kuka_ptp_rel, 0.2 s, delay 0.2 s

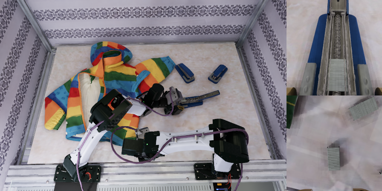R joints 81 98 64 -51 11 66, 76 2 48, 20 6 -98, 27 -96 0, 27. L joints -45 137 77 35 31 13, 337 -178 11, 16 -91 -38, -98 -17 1, 59. Camera -150 8 953, 49 1 -87, -2 -100 -1

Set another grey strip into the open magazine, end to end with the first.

R: PTP_REL {A1 0.17, A2 0.67, A3 -0.59, A4 1.05, A5 -0.02, A6 -0.16}
R: GRIP(28.4)
L: GRIP(44.6)
